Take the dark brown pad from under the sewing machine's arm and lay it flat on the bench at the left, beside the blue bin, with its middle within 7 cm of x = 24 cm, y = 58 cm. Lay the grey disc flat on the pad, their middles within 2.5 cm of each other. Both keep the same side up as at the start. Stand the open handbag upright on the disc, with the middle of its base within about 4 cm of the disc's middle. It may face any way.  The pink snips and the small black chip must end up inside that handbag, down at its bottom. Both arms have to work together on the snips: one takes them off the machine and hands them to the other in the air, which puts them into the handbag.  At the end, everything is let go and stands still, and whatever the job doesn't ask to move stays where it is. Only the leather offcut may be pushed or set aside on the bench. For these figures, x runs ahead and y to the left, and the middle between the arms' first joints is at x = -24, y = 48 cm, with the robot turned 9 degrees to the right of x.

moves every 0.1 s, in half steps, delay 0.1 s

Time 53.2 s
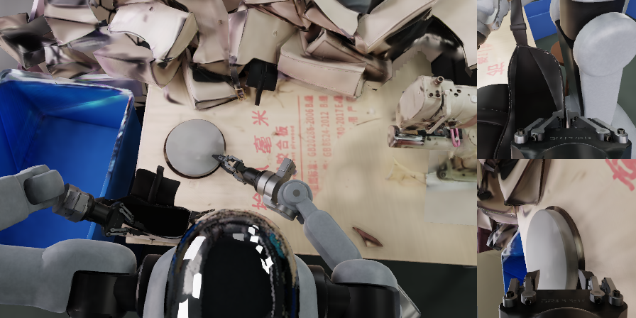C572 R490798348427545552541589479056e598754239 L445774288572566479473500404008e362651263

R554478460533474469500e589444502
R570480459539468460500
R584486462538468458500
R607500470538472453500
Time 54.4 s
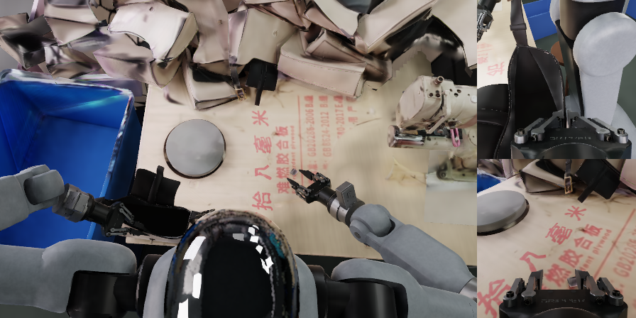C572 R552796335446559560577505564045e638703235 L445774288572566479473500404008e362651263

R531514494501500492500
R510506498
R509506500
R507506499
R507506499
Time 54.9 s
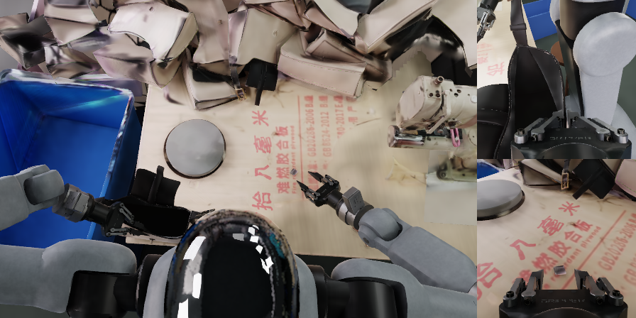C572 R555797335447560560576502564044e639699235 L445774288572566479473500404008e362651263

R505504498
R504504500
R503504499
hold
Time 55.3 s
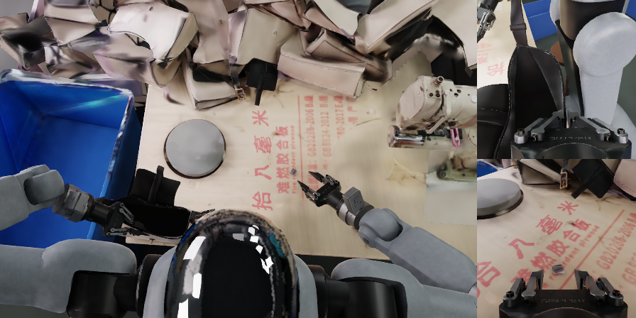C572 R556798334448560560577502564044e639699235 L445774288572566479473500404008e362651263

hold
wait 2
R502502505500484500500 L510488517500496500493
R502502510500468500500 L517476536500494500493
R498520534501478498500 L535480565502486501493
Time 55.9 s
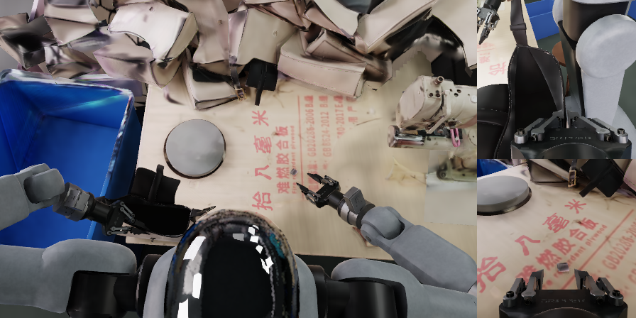C572 R555799333440561552568503574044e638702236 L447772292572566481475499403008e362653263

R482538547503490499500 L544492585502476501493
R468540538 L552496590501472498493
R473540532 L551498592501472498493
R483532519 L552496597503472499493
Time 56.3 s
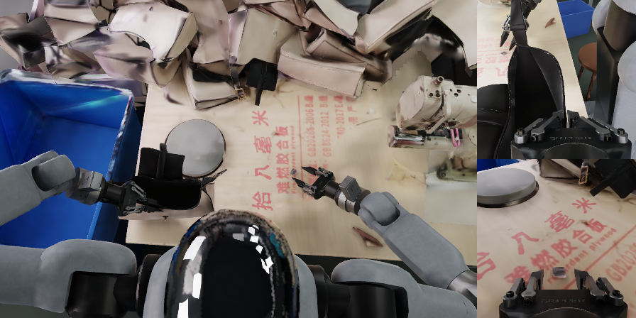C572 R551807341438560551564501577044e634713237 L457772309575566495494498400008e360661264

R492526509 L549496598502472501493
R498514504498500499460 L550496596503472499493
R500510500498500499460 L552496597503470499493
R505510498499502497467e494508493 L549496598503470499493
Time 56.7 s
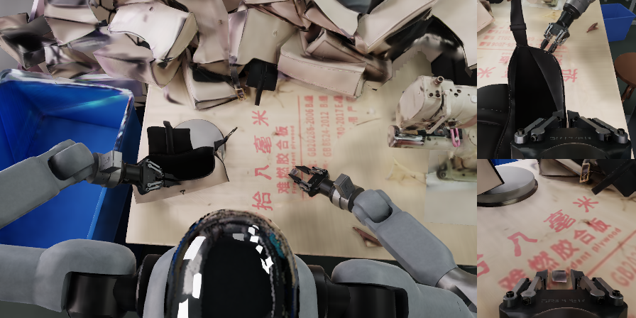C572 R549809343438560551564502577018e632718238 L467772328573567511516498401008e359676266

R503508497499502497482e495508491 L552492597503472499493
R504508495498500499482 L544496585503476499493
R504508495498500499482 L536498572503480499493
R508482492 L519508546500486500493e512562507
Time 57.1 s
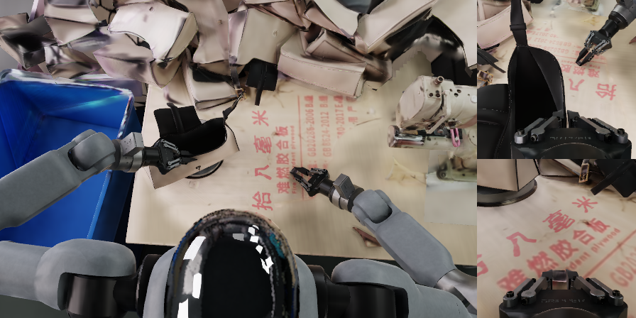C572 R549809343438559551564501577018e632717237 L477773345570567524534499406008e360692269

R509452489 L509514526503494499493e509542500
R507428494 L500524511
R500418500 L497526507
R498448499 L497518503500498500535
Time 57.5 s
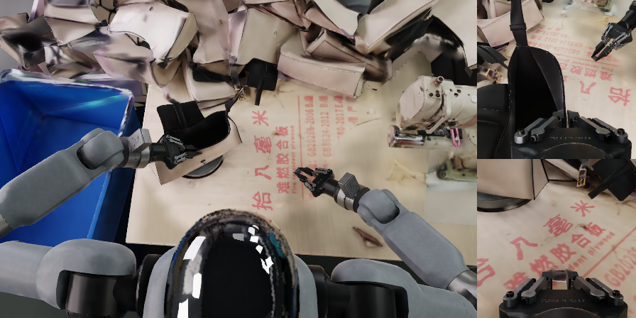C572 R551799341439561551565502576018e635711237 L479776348570566527536500407008e362700270

R496476500 L497510503500498500535
R495492502 L495506502499500502528
R496492505 L496506500499500502509
R496490505 L486482498
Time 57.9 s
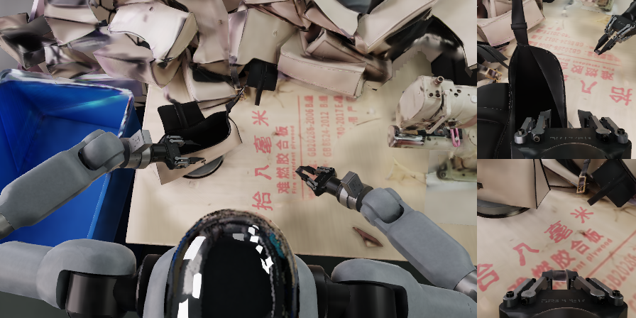C572 R551797340439561550565502576018e637707237 L479777348570566527536500407041e361698270

R497492503 L474456495
R497494503 L468438488
L467436481502506501500
L454444460509518500500
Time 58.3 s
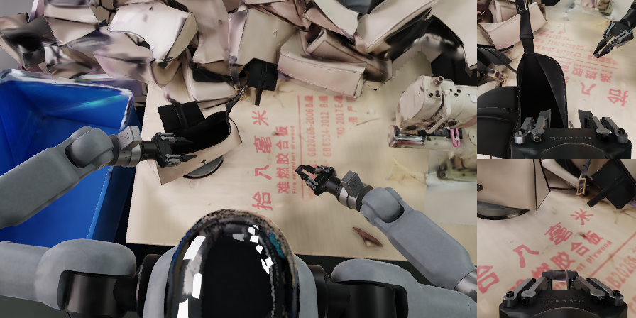C572 R551796341439561551565501576018e637707237 L472766346570566527535500406041e360683267

L442452444516528498500
L429466428517534501500
L426468424517536501500
L422470424518536499500e533384484
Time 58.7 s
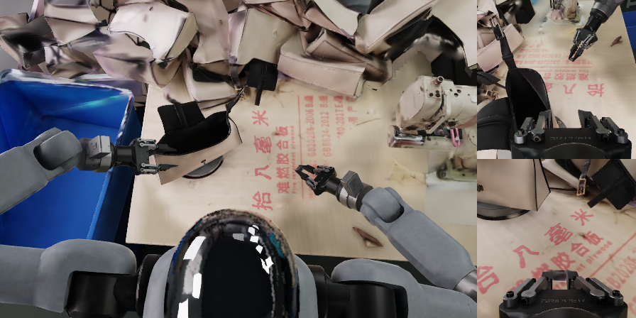C572 R551796341439561551565501576018e637707237 L460756332577561517511513401041e362655263

L421468431520536500500e532410477
L425474437517532501500
L435474448515526500500
L461488474508514501500
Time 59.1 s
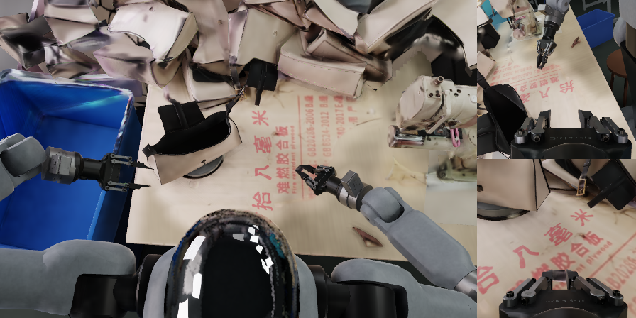C572 R551796341439561551565501576018e637707237 L446749318581558505487527404041e366641259

L485498495e496508483
Le493512486
hold
L497502501
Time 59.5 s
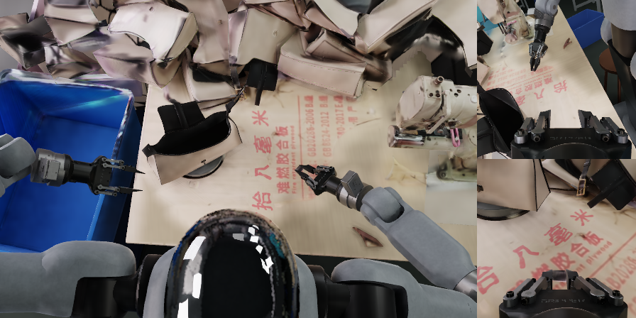C572 R551796341439561551565501576018e636708237 L444748318581558505486527405041e367640256

L497502501
hold
R474476504489506506490
R447450507477510514490
R416414518472514520490
R403402523465518524490
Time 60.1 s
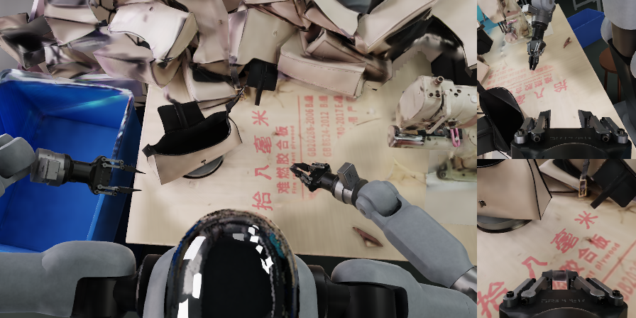C572 R542788342438564545570520569018e635712240 L444748318581558505486527405041e367640256

R393392525467516525490
R395392526467516525490
R389404524468514514490e508470652
R387424519464510502490e493466682
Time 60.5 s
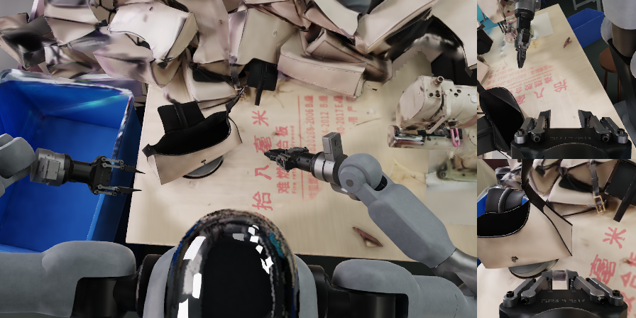C572 R521768347432563537572548549018e630720258 L444748318581558505486527405041e367640256

R376440520468502484490e450484716
R368456523472496470490e401496736
R363472525475490457490e354478750
R363484530478486451490e317442739
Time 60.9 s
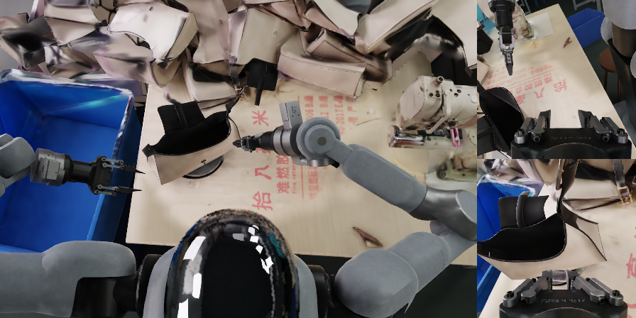C572 R496759350445581520581545537018e614715296 L444748318581558505486527405041e367640256

R377502532482486455490
R396520533485490459490
R434554521490494474490e387452569
R462576516496498489490e445482526
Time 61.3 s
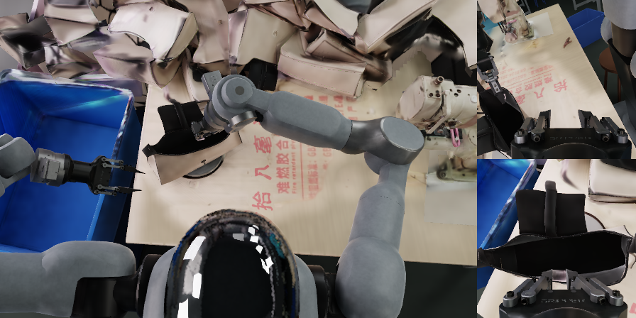C572 R472761354466594506586528541018e585707326 L444748318581558505486527405041e367640256

R493596512497502492490
R486596503495502496490
R484596497493502497490e473518501
R484596497494500498490e472508505
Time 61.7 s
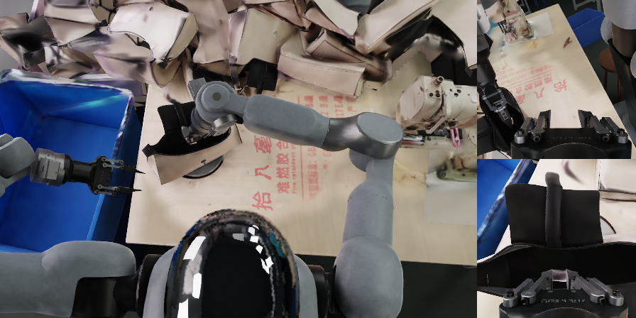C572 R469780355468595504588528540018e577709328 L444748318581558505486527405041e367640256

R491590507498500495490
R490588502495502496490
R494558499497502497514
R501526498499500497514e491480511
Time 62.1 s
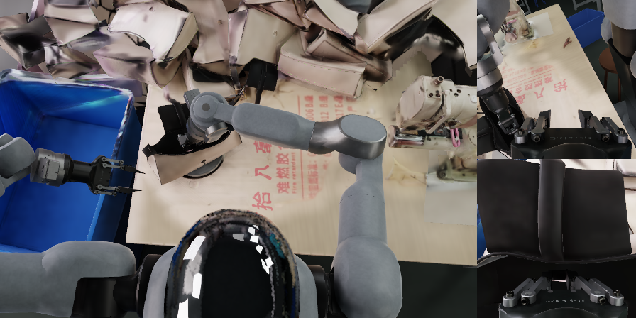C572 R466795356470595502588527539019e572711329 L444748318581558505486527405041e367640256

R502506501500500500511e497470512
R508504506
R515470500
R522434499503500499500
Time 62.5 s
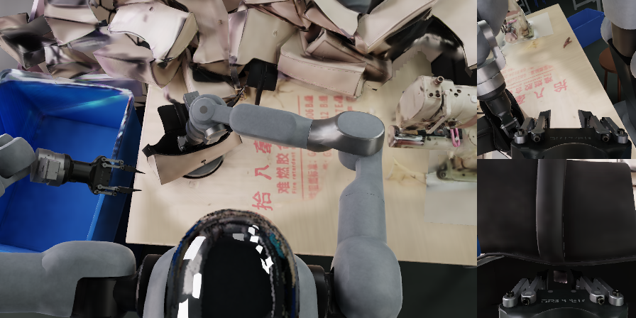C572 R467794355471596501588526539030e573706330 L444748318581558505486527405041e367640256

R522398505506500502500
R522386501506500502500
R525382502506500502500
R523382501506500502500
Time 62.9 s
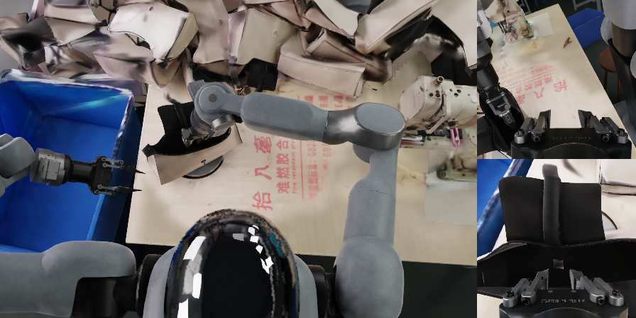C572 R471772355470595504588527539030e581698330 L444748318581558505486527405041e367640256

R550402496512500507500
R573420488518498514500
R616468470524496526500
R642498459531494535500e714532334
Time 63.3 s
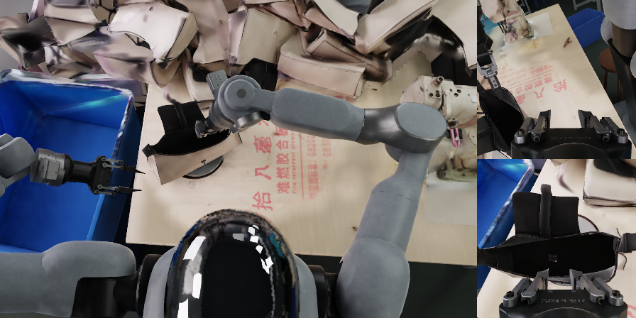C572 R486755355458589517584530545030e602692317 L444748318581558505486527405041e367640256

R662524439528494536500e712528274
R659522436528494536500
R661522437524498530500
R664520443523502527500e575432247
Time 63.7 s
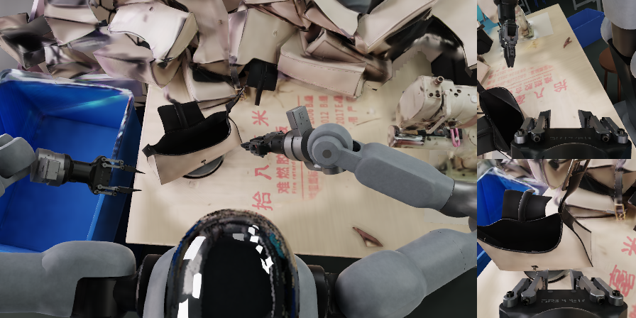C572 R518758346436569534572539557030e635692275 L444748318581558505486527405041e367640256

R669522447522506520500
R674524451519510512500
R678522457516516503500
R682522462515520496500
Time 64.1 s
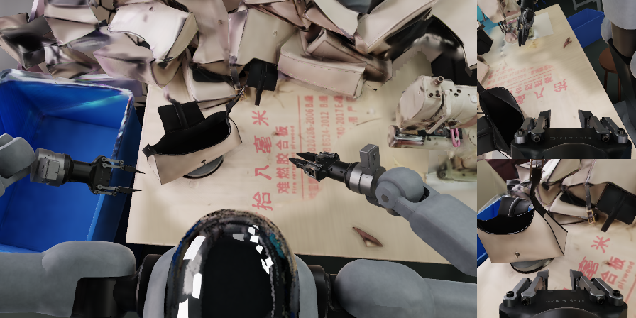C572 R552761337431555548571536561030e641675237 L444748318581558505486527405041e367640256

R680516463513524490500
R682516464511526485500e469404445
R678512462511526485500e470408469
R679514460510526482500
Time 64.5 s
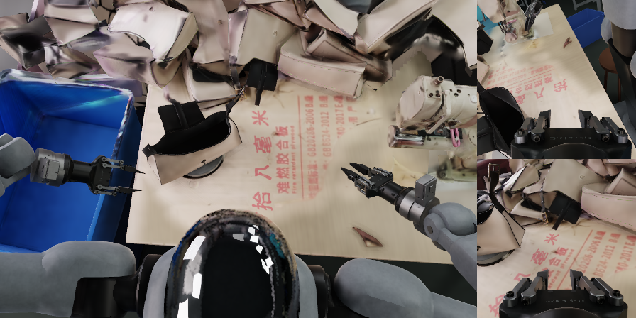C572 R587762330445553565583523551030e635659221 L444748318581558505486527405041e367640256

R682514462510528482500
R681514461509528484500
R679512469509528484500e494476508
R680508478509528484500e503488519
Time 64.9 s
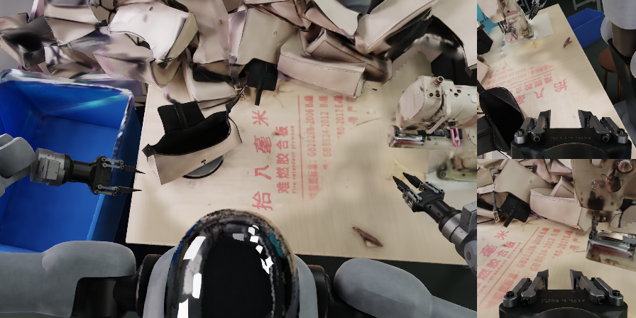C572 R622763325465551579593509535030e632652219 L444748318581558505486527405041e367640256

R658510503506524487500
R637508527506520492500
R610502557504516495500
R602498577503516497500
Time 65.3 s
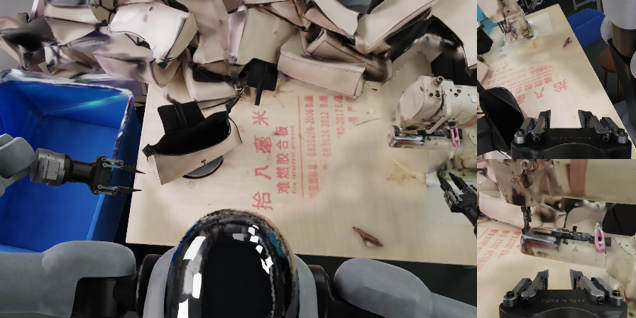C572 R651765330482551584598502520030e635654223 L444748318581558505486527405041e367640256

R578494577504514500500
R563496565503510499500
R535496535
R512496512
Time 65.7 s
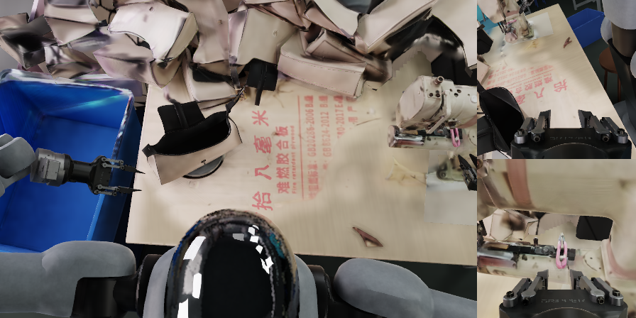C572 R663764343489549586599500513030e638661226 L444748318581558505486527405041e367640256

hold
hold
hold
hold
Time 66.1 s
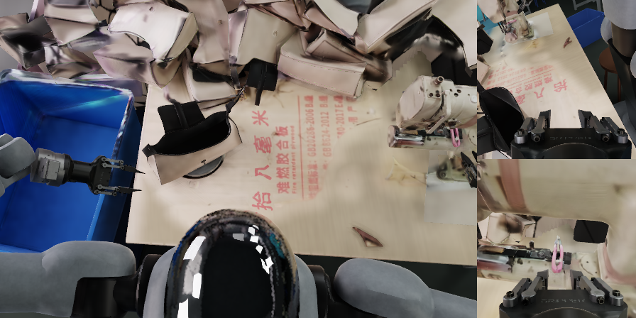C572 R664764343489549586599501513030e638662227 L444748318581558505486527405041e367640256

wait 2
R498514521500506500500
R494528543500512500500
R483532554501510503500
R483528554501510503500
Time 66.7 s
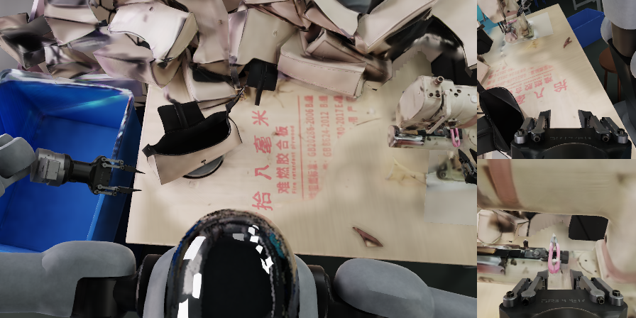C572 R663769349494549587600501506030e639666230 L444748318581558505486527405041e367640256

R491524540502506501500
R494518530
R502510516500500500469
R503502508500500500469
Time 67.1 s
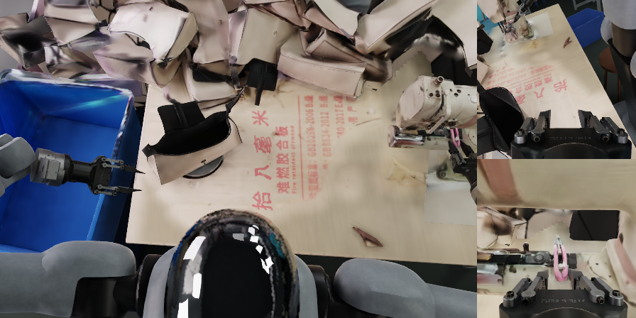C572 R662774355496549587600502504020e641671234 L444748318581558505486527405041e367640256

R502496505501500498480
R501496503501500498481
R501496503500500500481
R499496502
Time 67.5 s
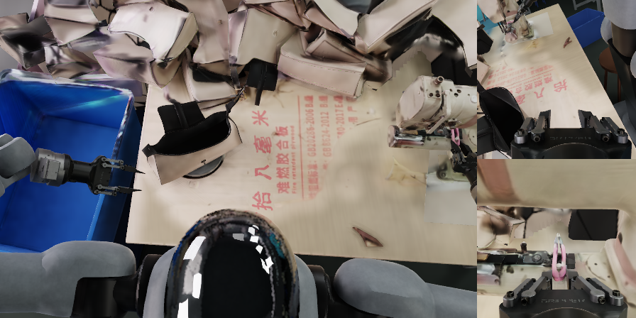C572 R662774355496549587600501503019e641671234 L444748318581558505486527405041e367640256

R496480498
R495464491
R494460469
R490468448
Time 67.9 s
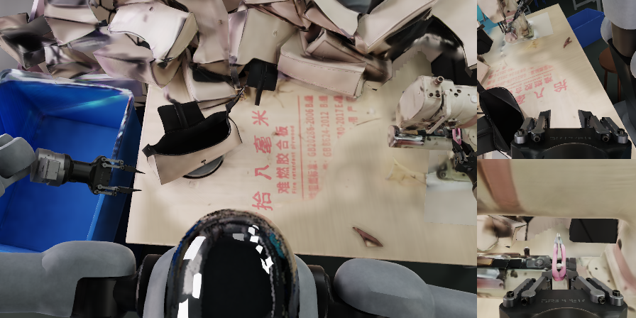C572 R661768353496549587600501503019e640667231 L444748318581558505486527405041e367640256

R489480434
R489488430e484444482
R492494457e491462496
R496502485
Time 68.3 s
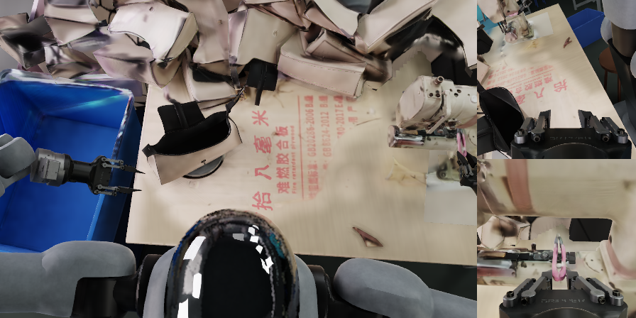C572 R660765342497549587600501503019e637659227 L444748318581558505486527405041e367640256

hold
hold
hold
R485496469506502501490 L528496510518512499500
R469494441512504498490 L557492520535524500500
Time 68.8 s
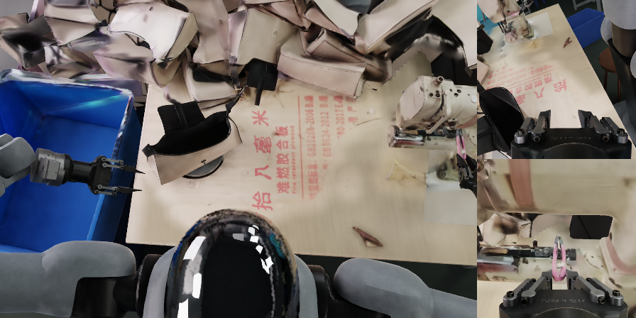C572 R658763341497546589600501503019e636656226 L445749319580559505482532407041e366643256

R446502404511502500490 L579480524543530497500
R427498392514498502490 L581478524545532496500e473576497
R398502403512486503490 L583480525545534496500e473584506
R371504424511474505490 L583480525545532498500
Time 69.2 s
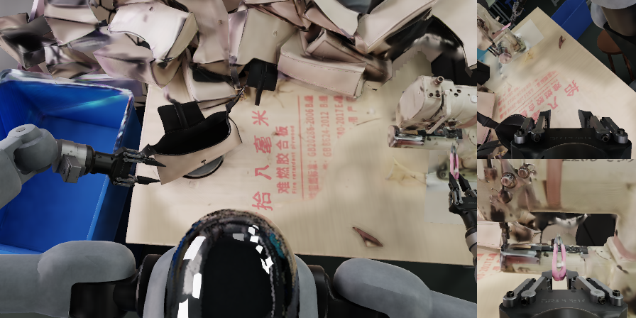C572 R644763322493537593600500507019e633653221 L460747324582557505463559428041e361656257

R356492459513464506490 L581478524545532498500
R351488481515458506490 L582478523545534496500
R346488492513452506490e492550457 L582480523544534495500
R348490493511452505490 L583480521544534495500
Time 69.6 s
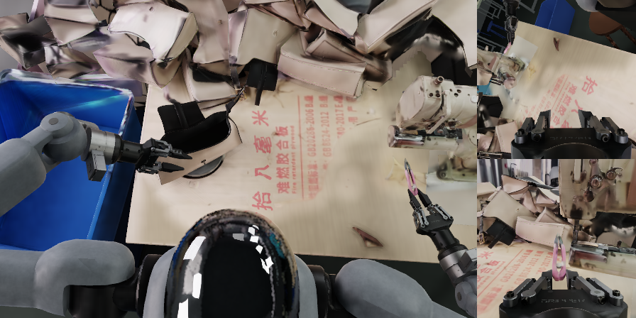C572 R612762315462528588592501539019e631659211 L476745331584555503450578462041e359674264

R348490499511450505490 L584488513538532488500
R341492500510448507490e521544527 L586494503532532481500
R345490505508448506490e525542542 L579508495520530478500
R348490508507446503490 L572516490509528474500
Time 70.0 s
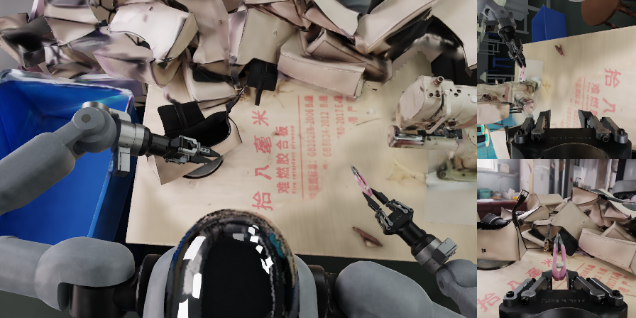C572 R582760314432521570572501570019e634668215 L493744332589545495455589494041e361690276

R351488516506446502490 L563522486504526476500
R353486521504444502490 L564526482505528474500e532480601
R353486521504444502490 L541524485503520484500e525488572
R357486523504444502490 L505516498
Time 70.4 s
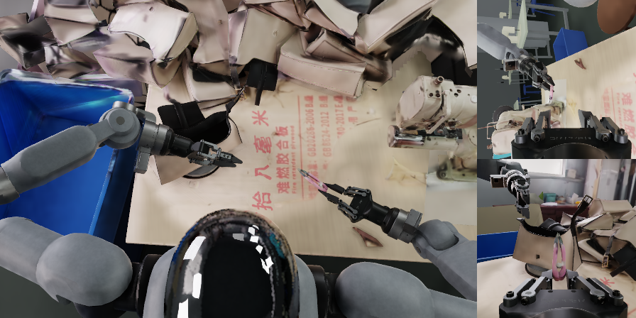C572 R553759318410519538539500592019e640676233 L505748328593531481469595503041e366691290

R378488519504452502490 L497502507
R404490519504462502490
R451498512503480499490
R486500507e498514510
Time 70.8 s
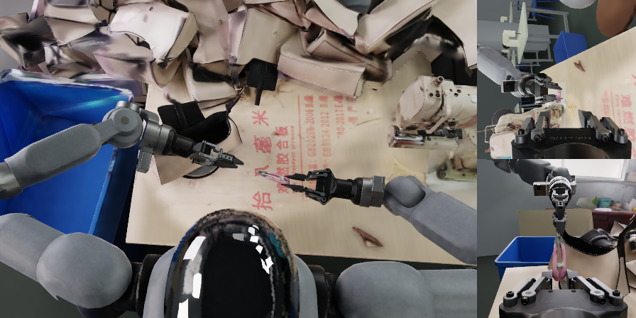C572 R533756322402517513512498599019e642683253 L505748329593531482469595503041e366691292

R504506502e500510491
R504504500
R504504500
R503504499
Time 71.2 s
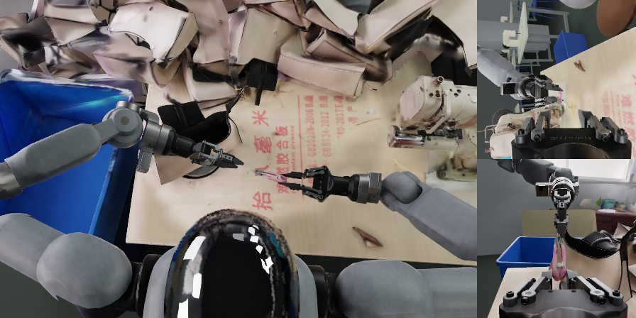C572 R533756322402517513512497599019e642684254 L505748329593531482469595503041e366691292

hold
hold
hold
hold
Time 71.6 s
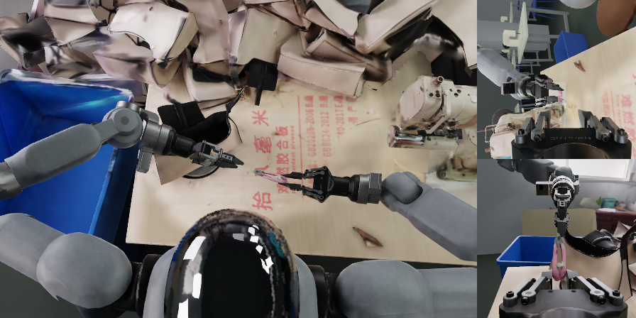C572 R533757322402518513512497599019e642684254 L505748329593531482469595503041e367691292

hold
L518504493501498498496
L536510487499496497500
L548514475
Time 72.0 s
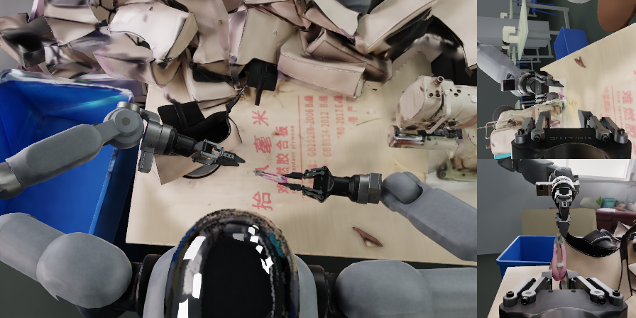C572 R533757322402518513512497599019e642684254 L508749330594530484470595503039e368692294

L552516477
L553516479
L551518479
L547516481
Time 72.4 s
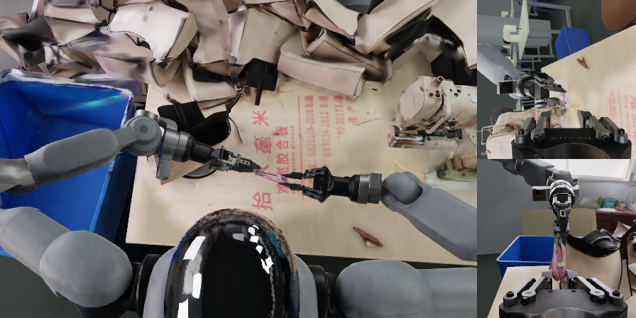C572 R533757322402518513512497599019e642684254 L519752327594530484470595503038e372696300

L547516481
L530510487500500500462
L510506491500500500462
L502502494500500500475e502490505
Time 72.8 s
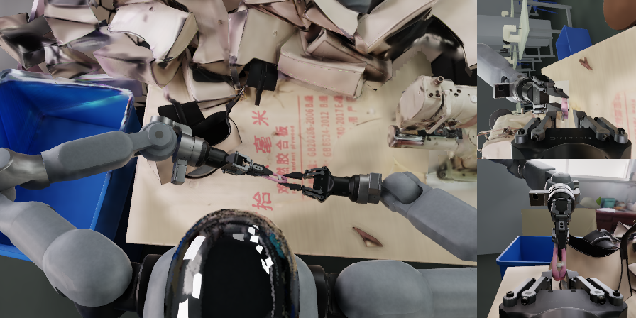C572 R533757322402518513512497599019e642684254 L525754325594530484470595503009e375699304

L501500494498500499492e501490507
L500500496498500499492
L501498494500502500492
L501498494
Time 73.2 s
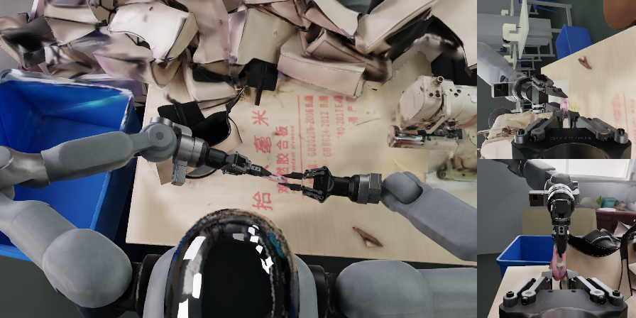C572 R533757321402518512512497599019e642684254 L525754325594530484470595503009e375698304

L500498496
L500498496
L502500496
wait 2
R501500503500500500527
R504500502500500500527
R502500501500500500523
R501498498500500500507 L500500504
R527494494 L469490515
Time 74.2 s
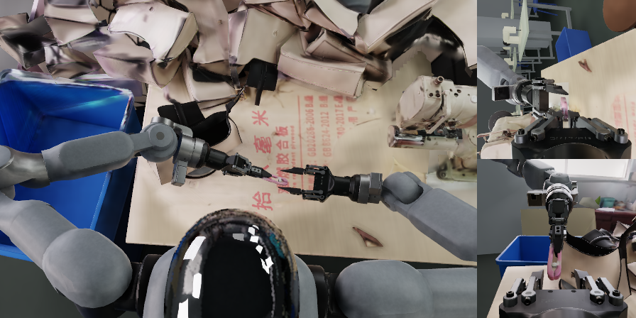C572 R534757322402518513513498599045e642684252 L525754324594530483470595503009e374696303

R555488489 L441480525
R579492513499504497528 L420476548499492506492
R587498536497508492528 L413478560499486513492
R577502549498510490540 L412490588500470530492
